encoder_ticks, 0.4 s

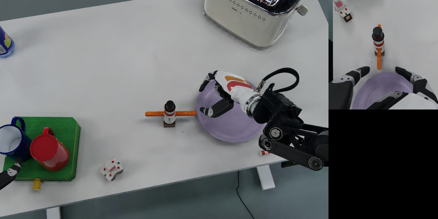R joints 67 -43 5 94 -46 -14 -32, 479 -147 139, 11 65 -75, 99 -17 0, 45, tips -7 98 205, -9 165 211, -16 119 145, -37 124 145, -55 128 144. L joints 5 41 -66 -105 76 39 28, 423 355 131, 70 -57 -43, 63 78 0, 84, tips -16 94 184, -15 202 188, 1 134 131, 21 141 129, 39 150 128. Camera 148 9 948, 37 -7 -93, -18 -98 0
2814,1557,2109,3116,1525,1885,1688,45,-7,98,205,-9,165,211,-16,119,145,-37,124,145,-55,128,144,2101,2513,1303,848,2910,2489,2362,84,-16,94,184,-15,202,188,1,134,131,21,141,129,39,150,128

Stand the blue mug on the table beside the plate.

2819,1557,2103,3117,1529,1883,1688,51,-7,98,205,-9,165,211,-16,119,145,-37,124,145,-55,128,144,2102,2509,1296,848,2915,2484,2364,91,-16,94,184,-15,202,188,1,134,131,21,141,129,39,150,128
